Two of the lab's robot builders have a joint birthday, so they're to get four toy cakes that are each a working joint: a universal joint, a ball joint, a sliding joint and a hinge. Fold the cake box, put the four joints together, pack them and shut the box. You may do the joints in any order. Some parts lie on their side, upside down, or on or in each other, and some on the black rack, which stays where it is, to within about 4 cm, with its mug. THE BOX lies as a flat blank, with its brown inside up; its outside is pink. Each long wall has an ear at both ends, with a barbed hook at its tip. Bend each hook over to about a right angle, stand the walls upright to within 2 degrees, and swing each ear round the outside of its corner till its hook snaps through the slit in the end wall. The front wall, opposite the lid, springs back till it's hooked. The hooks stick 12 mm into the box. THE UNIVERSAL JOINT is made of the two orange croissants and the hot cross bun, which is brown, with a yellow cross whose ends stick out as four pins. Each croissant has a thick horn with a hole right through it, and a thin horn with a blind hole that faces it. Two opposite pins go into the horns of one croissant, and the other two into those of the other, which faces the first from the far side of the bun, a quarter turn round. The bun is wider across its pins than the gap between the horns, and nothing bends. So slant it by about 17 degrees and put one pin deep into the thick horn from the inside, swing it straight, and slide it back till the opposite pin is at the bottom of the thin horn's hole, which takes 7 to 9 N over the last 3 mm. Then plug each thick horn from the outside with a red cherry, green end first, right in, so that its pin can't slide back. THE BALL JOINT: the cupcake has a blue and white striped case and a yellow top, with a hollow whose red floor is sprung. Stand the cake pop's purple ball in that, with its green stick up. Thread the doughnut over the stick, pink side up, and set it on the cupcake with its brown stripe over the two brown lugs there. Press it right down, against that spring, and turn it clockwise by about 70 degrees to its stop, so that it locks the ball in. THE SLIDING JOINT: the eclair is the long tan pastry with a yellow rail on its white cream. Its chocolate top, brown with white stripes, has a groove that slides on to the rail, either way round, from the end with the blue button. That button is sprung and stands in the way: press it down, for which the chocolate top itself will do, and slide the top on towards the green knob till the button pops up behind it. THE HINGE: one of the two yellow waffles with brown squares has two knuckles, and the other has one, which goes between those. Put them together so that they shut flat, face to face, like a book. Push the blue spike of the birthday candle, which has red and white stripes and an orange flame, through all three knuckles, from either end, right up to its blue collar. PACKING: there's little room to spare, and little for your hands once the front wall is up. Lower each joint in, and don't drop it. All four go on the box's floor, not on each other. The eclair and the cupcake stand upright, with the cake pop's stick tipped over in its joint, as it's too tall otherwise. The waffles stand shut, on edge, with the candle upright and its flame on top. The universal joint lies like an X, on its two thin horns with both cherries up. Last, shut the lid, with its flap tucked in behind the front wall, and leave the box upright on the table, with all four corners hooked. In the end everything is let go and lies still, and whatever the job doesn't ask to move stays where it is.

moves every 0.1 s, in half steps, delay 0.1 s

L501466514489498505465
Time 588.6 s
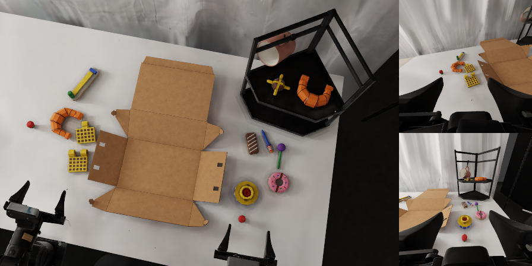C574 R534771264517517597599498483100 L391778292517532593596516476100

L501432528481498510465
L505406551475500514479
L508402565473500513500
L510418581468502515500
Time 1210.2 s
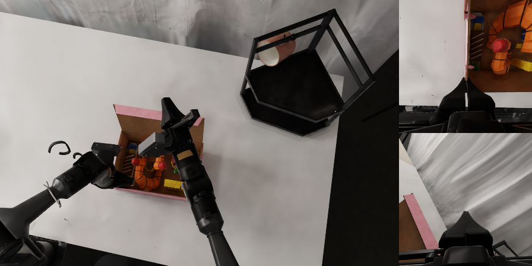C574 R479719341466502594563426524000 L434796298501600499599499485005

R520478566460506536500
R522484560460506536500
R525492551458508538500
R528500545458510536500
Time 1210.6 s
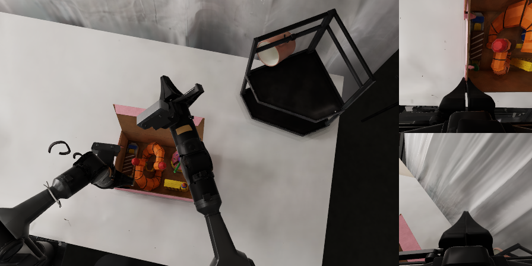C574 R479713351467512594578447534000 L434796298501600499599499485005

R532510539457512534500
R537516536457512532500
R539526528455514530500
R540532522455516530500
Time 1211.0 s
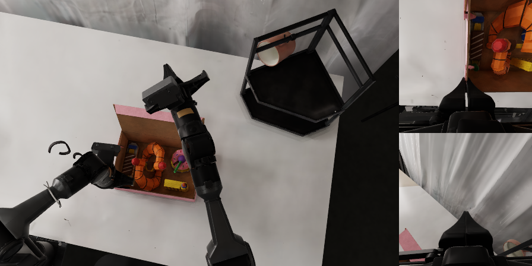C574 R482713357468525591587471538000 L434796298501600499599499485005

R541542514455518528500
R543548508453518526500
R546558502453520524500
R549566497452520521500
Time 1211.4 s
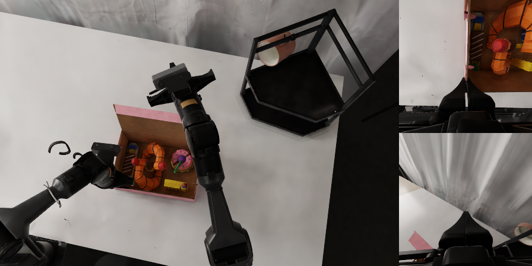C574 R485718358470540587593494535000 L434796298501600499599499485005

R548576487450522517500
R546582480448520513500
R543588470451518509500
R543592466453516504500
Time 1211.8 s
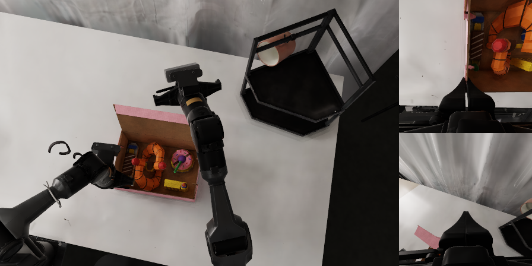C574 R489729355473558577596510526000 L434796298501600499599499485005

R537578469462514500500
R533570467468510499500
R531562467474508497500
R531556469478506496500
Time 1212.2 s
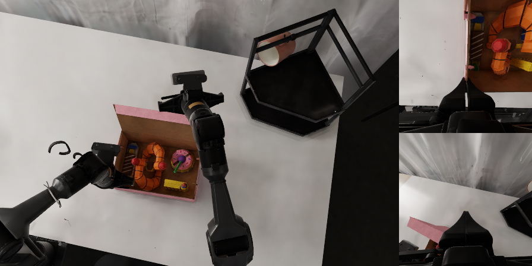C574 R491742350476571566597515519000 L434796298501600499599499485005

R529546475482506496500
R526528484490506497500
R525520492492506497500
R522518496492504497500
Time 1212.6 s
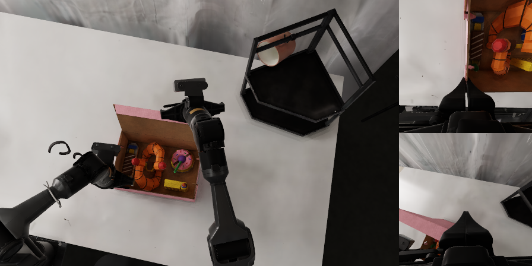C574 R492749347477576560597515517000 L434796298501600499599499485005

R522518496492504497500
R522516496492504497500
R522522496490504497500
R522524498490502497500
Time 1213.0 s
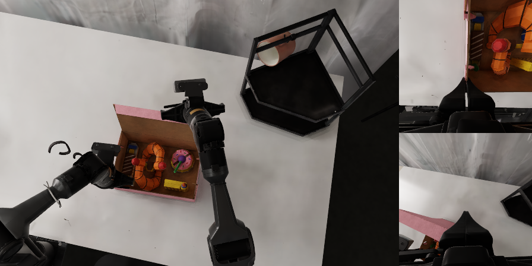C574 R492750347478577560597515517000 L434796298501600499599499485005

R522530498488502497500
R522534496486502497500
R522530496488502495500
R520522496490502497500
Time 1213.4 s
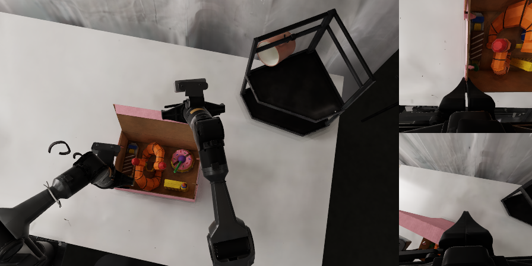C574 R492752347478578558597515517000 L434796298501600499599499485005

R520516496490502497500
R521516494492502497500
R521514494492502497500
R520510496494502497500
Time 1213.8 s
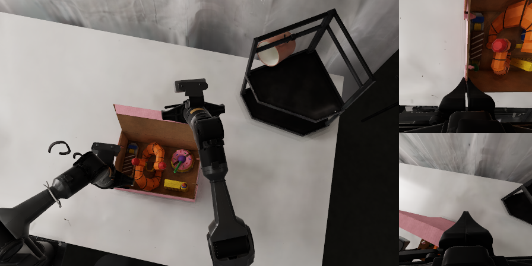C574 R492753347478579557598515517000 L434796298501600499599499485005

R520508496494502497500
R520508496494502497500
R520508496494502497500
R520508496494502497500
R520508496494502497500
R516506498
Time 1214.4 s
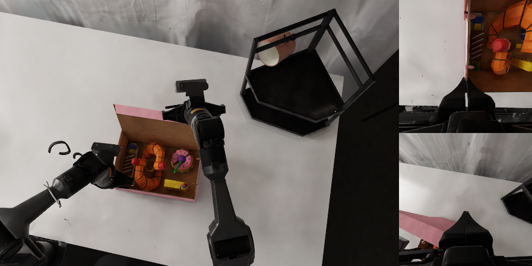C574 R493754347479580556598515516000 L434796298501600499599499485005

R510504499
R504502500
hold
hold
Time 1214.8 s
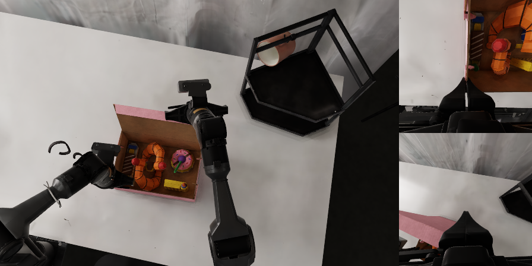C574 R494754346480581555598514515000 L434796298501600499599499485005

R500500484
R497498470
R494496461
R492492457498500500500
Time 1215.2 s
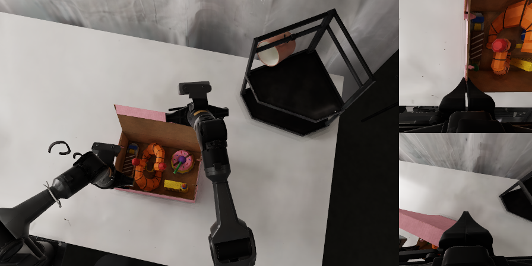C574 R495754344480581555598514515000 L434796298501600499599499483005

R488494455
R487496452494500499500
R485498450494500499500
R485502448492500499500
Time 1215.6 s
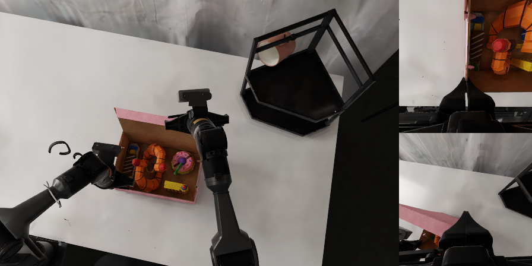C574 R495752338480581556598514515000 L434796298501600499599499483005

R488506461492500499500 L500498500500496500516
R491510473492500499500 L500498500500496500516
R492512483494500499500 L500500500500500502511
R494514483494500499500 L492506495498506504500
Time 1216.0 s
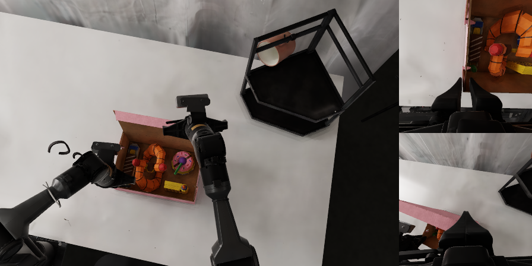C574 R494751335480581555598514514000 L435794299503600501599497488020

R494514483494498499500 L489510491495508506500
R491514485494498499500 L489510491495508506500
R491514487494498499500 L485480490495508506500
R493514487494500499500 L483452490497508506500
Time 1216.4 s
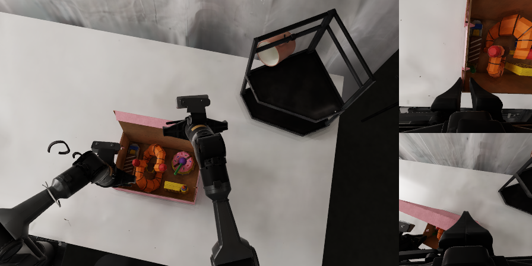C574 R494751335480581555598514514000 L436794300504600502599496489020

R493514487494500499500 L458448498506512501500
R493514487494500499500 L431458503513514495500
R493514487494498499500 L409474507517516494500
R491512487494498499500 L430494499510516499500
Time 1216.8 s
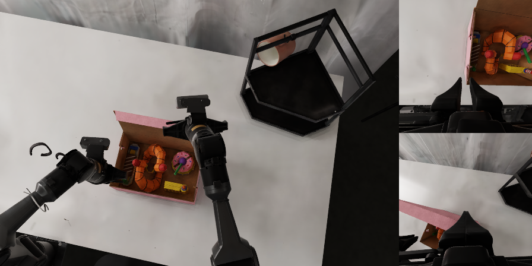C574 R494751334480581555598514514000 L428783302510599511599491488020

R493512489494498499500 L432500495514516499500
R493512489494500499500 L424500493518518500500
R493512489494500499500 L416498494522518500500
R493512489494498499500 L413500489526518505500
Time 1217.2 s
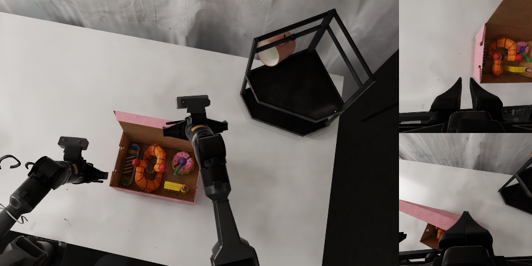C574 R494751334480581555598514514000 L417779304516596523598488484020

R493512489494498499500 L411502485529516507500
R493512489494498499500 L425506485523514508500
R491512471492500499500 L424510481527514511500
R489514453490500499500 L420512478531514515500
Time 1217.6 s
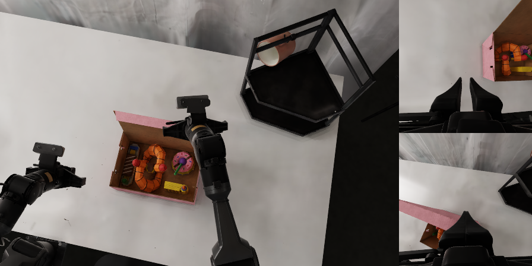C574 R494751334480581555598514514000 L405776303517590540598491480020

R488514455490498499500 L438516478523512514500
R487518450488498499500 L466520483511512513500
R487522445486498499500 L487522487499510510500
R486526436484500498500 L495522487495508508500
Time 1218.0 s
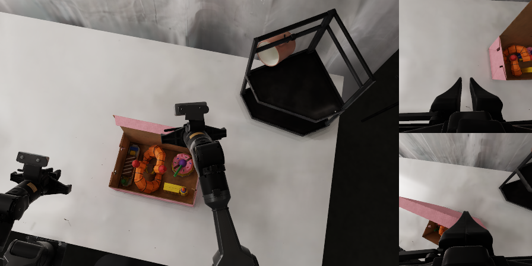C574 R493750328480582554598515514000 L398776302514585551597497477020

R484530432484500498500 L495522487493508507500
R486536432482500498500 L495522487493508507500
R488542435482498498500 L495524487493508507500
R488546437482498498500 L497524488493508507500
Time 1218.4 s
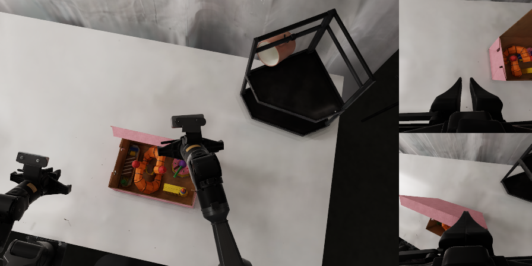C574 R491751319479584551598516514000 L398776302515584552597497477020

R490550437482498496500 L497524486493508507500
R492554441482500496500 L495524485491508507500
R493556443482500496500 L495524485491508509500
R495556449484500496500 L495524485491508509500
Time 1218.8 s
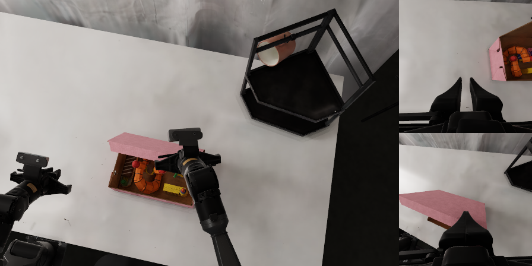C574 R489756310479587545598516513000 L398776303515584552597497477020

R495552451488500497500 L495524487491508507500
R494550455492500497500 L495524487491508509500
R494550457 L493524487493510509500
R496550461 L495524485493508509500
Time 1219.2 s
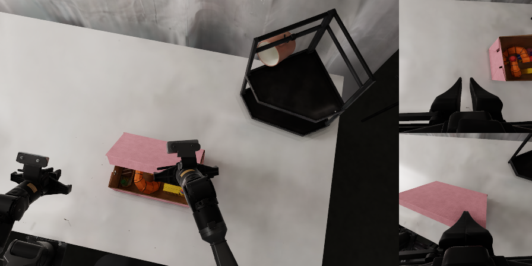C574 R488762303480588542598516513000 L398776302515584552597497478020

R496552461 L493524487493508509500
R495554465 L493524487491508509500
R497556468 L493524487491508509500
R498542476 L493524487493510509500
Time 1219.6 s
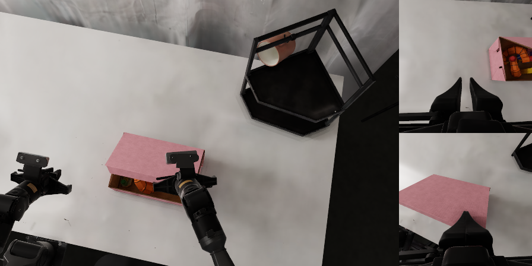C574 R487769299480588543598516513000 L398776302515584552597496478020

R498542476 L493524487493508509500
R498542476 L495524485491508509500
R498546476494500497500 L495524485491508509500
R500538480494500497500 L493524487493508509500
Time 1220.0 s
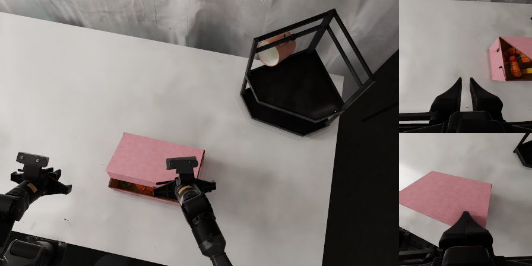C574 R487773297480588544598516513000 L398776302515584552597496478020

R500536482494500497500 L493524487493508509500
R502534484494500497500 L493524487491508509500
R502536482492500497500 L493524487491508509500
R502536482492500497500 L493524487493510509500
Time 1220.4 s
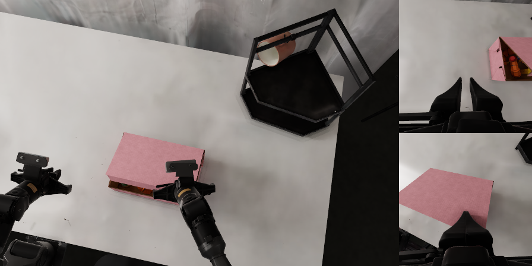C574 R486775296479587544598517513000 L398776302515584552597496478020

R502538482492500497500 L493524487493510509500
R502536482494500497500 L495524485491510509500
R502530484494500497500 L495524485491508509500
R503524486494500497500 L495524485491508507500
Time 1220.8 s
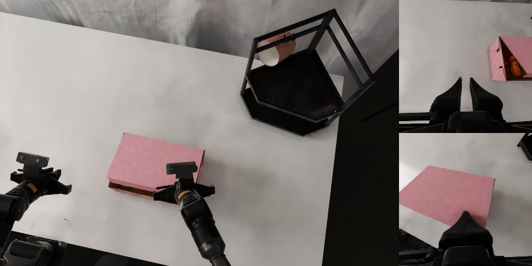C574 R486777295479587544598517513000 L398776302515584552597497477020

R503522486492500497500 L493524487491508507500
R503522486492500495500 L493524487491508509500
R503522486492500495500 L495524485491508509500
R503522486492500497500 L497524486491508509500
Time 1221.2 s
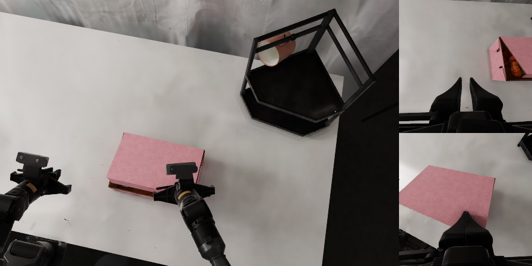C574 R486777295479587544598517513000 L398775303515584552597497477020

R503522486492500497500 L495524485491508509500
R503522486492500497500 L495524485493508509500
R503522486492500497500 L493524487493508509500
R503522488492500497500 L493524487491508509500
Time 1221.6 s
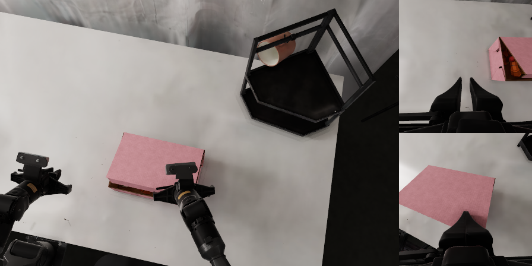C574 R486777295479587544598517513000 L398776302515584552597496478020

R503522488492500497500 L493524487491508509500
R503522486492500497500 L493524487493510509500
R503522486492500497500 L493524487493510509500
R499530488492500497500 L493524487491510509500
R497538488492500497500 L495524485491508509500
R497536488492500497500 L495524485491508507500
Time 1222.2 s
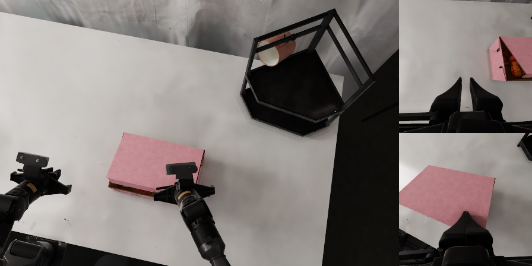C574 R486778295479587544598517513000 L398775303515584552597497477020

R497538486492500497500 L495524485491508507500
R497542486492500495500 L495524485491508509500
R497544486492500495500 L495524485491508509500
R497546486490500495500 L495524485491508509500
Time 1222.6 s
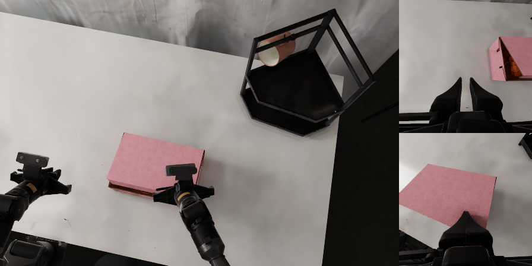C574 R486780294479587545598516513000 L398775303515584552597496477020

R499546486490500497500 L495524487491508509500
R499546486490500497500 L495524487491508509500
R499540486492500497500 L493524485493508509500
R501534486492500497500 L495524485493508509500
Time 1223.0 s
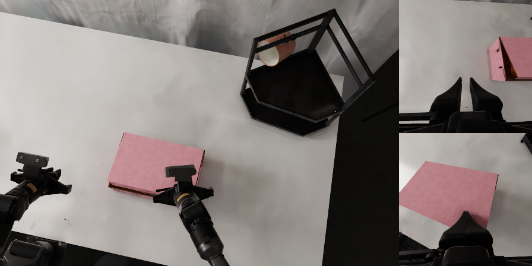C574 R486782294479587544598516513000 L398775302515584552597496478020

R501532486492500497500 L495524487491508509500
R501530488492500497500 L493524487491508509500
R501528488490500497500 L493524487493510509500
R501528488490500497500 L493524487493510509500
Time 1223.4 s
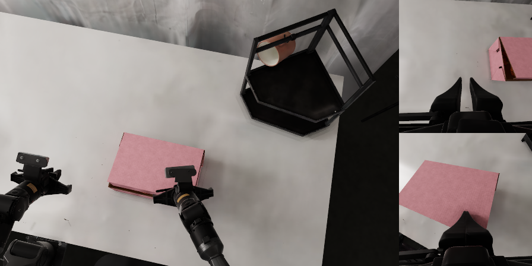C574 R485783294479587544598517513000 L398775302515584552597496478020

R501528488490500497500 L495524487491510509500
R501528488490500495500 L495524487491508509500
R501528488490500495500 L495524487491508509500
R501528488492500497500 L495524487491508509500
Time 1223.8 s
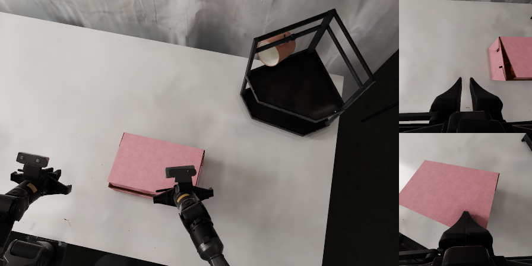C574 R485783294479587544598517513000 L398775302515584552597497477020

R501526488492500497500 L493524487491508509500
R501526488490500497500 L493524487491508509500
R501526488490500497500 L493524487491508509500
R501526488492500497500 L493524487491508509500
R503532486492500497500 L495524487491508509500
R503536486490500497500 L495522487493508507500
R504540484490500497500 L495518489493504505500
R504540482490500497500 L495514489493504505500
R504544482490500497500 L497512492496504504500
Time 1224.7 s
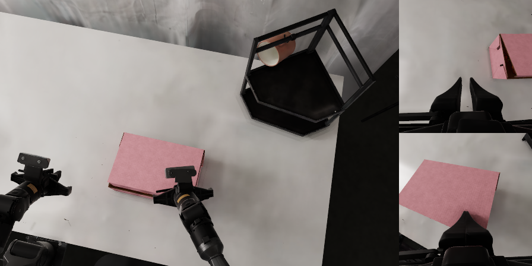C574 R485784294479587545598517514000 L398777302515585551597498475020

R504544480490500495500 L497512492496504504500
R504542482490500495500 L497512492496504504500
R504538482488502495500 L497514492494502503500
R504536482488500495500 L499514494494502503500
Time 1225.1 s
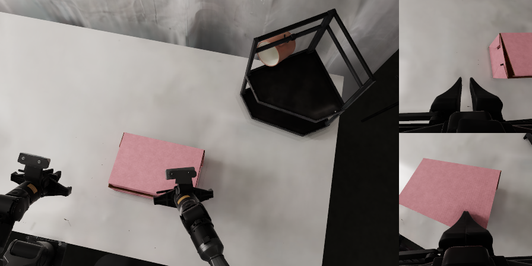C574 R485785294478587545598517514000 L397777302514585551597499475020

R504534482488500495500 L499512492494502503500
R506532482490500495500 L497512492496502504500
R506532482490500495500 L497510494
R504532482488500495500 L497512494496502504500
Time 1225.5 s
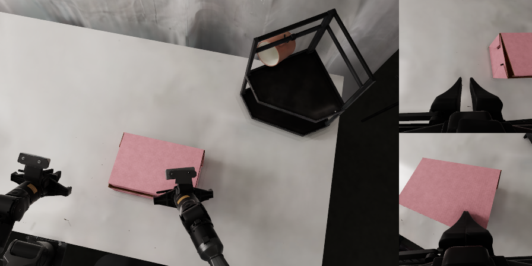C574 R485786294479587545598517513000 L397777302514585551597499475020

R504532482488500495500 L497512494494502503500
R506532482488500495500 L497512494496502504500
R506532482488500495500 L497512494
R506532482488500495500 L497510494496502504500
R504532482488500495500 L497512494496502504500
R504532482488500495500 L497512494496502504500
R506528484490500495500 L497512494496502504500
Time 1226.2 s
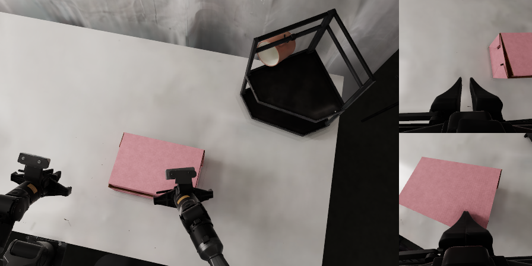C574 R485786294479587544598517513000 L397777302514585551597499475020

R506524484492500497500 L497512494496502504500
R506524484492500497500 L497512494496502504500
R506524484490500497500 L499510494
R506524484490500495500 L500506496
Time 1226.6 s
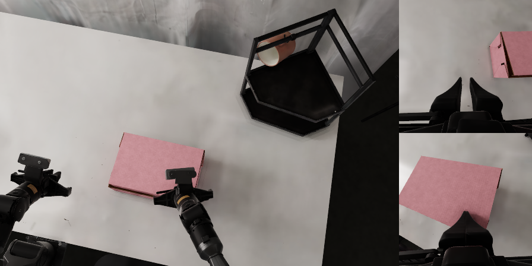C574 R485787293479587544598517513000 L397778301514586550597499474020

R506522484490500495500 L500504496
R505522486492500497500
R503522486492500497500
R505522486492500497500
R506522484490500495500
R506522484490500495500
R506522484492500495500
R503522486492500497500
R503522486492500497500
R506522484492500497500
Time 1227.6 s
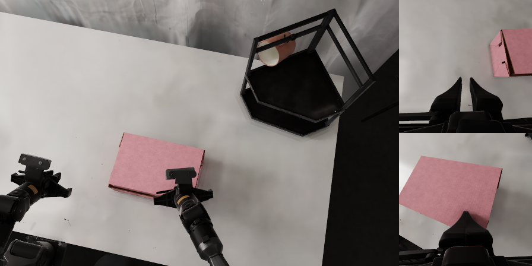C574 R485787293479587544598517513000 L397778301514586549597500474020

R505530486490500495500
R505536490490500495500
R505542492490500495500
R503544494492500497500
R503536494494500497500
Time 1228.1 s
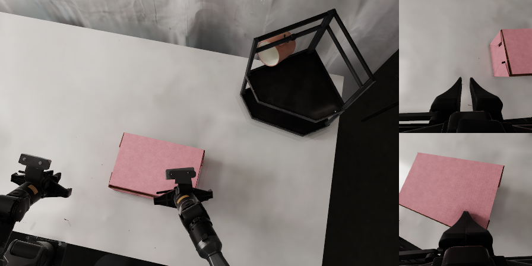C574 R485790293480588543598516513000 L397778301514586549597500474020

R503526494
R503522492
R505522492494500497500
R505522492494500497500
R505522492494500497500
R503504492494500497500
R503484492494500497500
R505468492494500497500
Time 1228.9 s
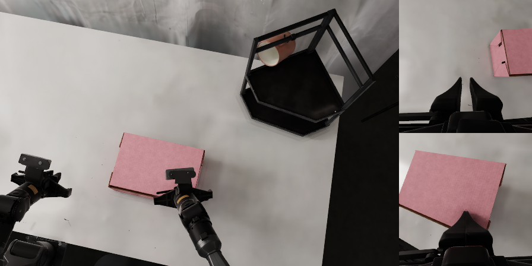C574 R485790293480589542598516513000 L397778301514586549597500474020

R502452496
R498436502
R495424508506500503500
R495440508508500505500
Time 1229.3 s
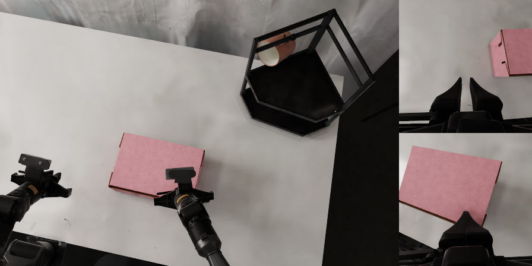C574 R486785291483591537598514512000 L397778301514586549597500474020

R495460508508500505500
R495474506506500505500
R495476508506500503500
R495476508508500503500
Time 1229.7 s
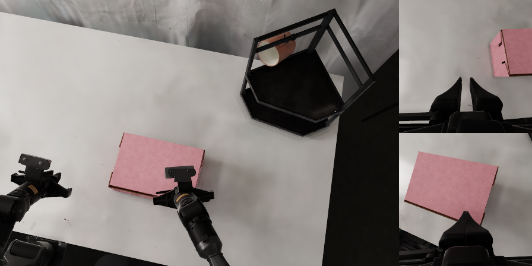C574 R486783291483591537598514512000 L397778301514586549597500474020

R495478510508500505500
R495478510508500505500
R495478510508500505500
R495478510508498505500
R495478510508500505500
R495478510508500505500
R495478510508500505500
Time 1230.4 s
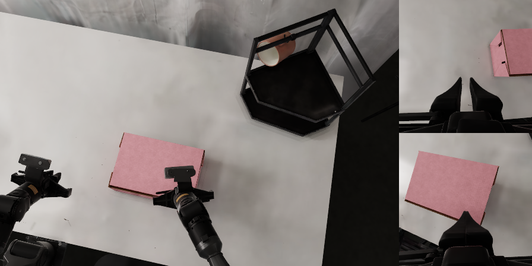C574 R486782291482591537598514512000 L397778301514586549597500474020

R495478510508500505500
R495454510508500505500
R497430510508500505500
R524434496510500501500
R552452483512498497500
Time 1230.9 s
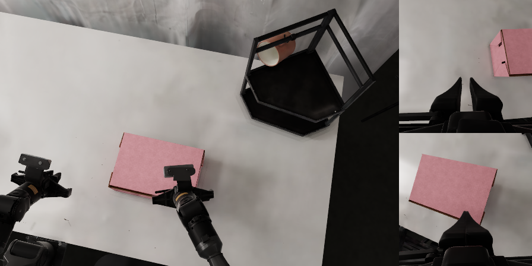C574 R487777291482591537598514512000 L397778301514586549597500474020

R560470482512498497500
R567484472513498495500
R570490467513498493500
R563492470513498495500
